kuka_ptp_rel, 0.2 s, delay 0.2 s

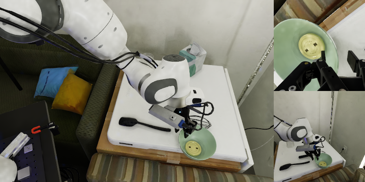R joints 18 51 -25 -100 3 153 -17, 671 -105 63, 8 -31 -95, -26 91 -32, 45. Camera 343 -363 739, 29 60 -74, 90 -43 0

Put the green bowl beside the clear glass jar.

PTP_REL {A1 -0.18, A2 -0.04, A3 0.15, A4 0.00, A5 0.29, A6 0.01, A7 -0.52}
GRIP(2.8)
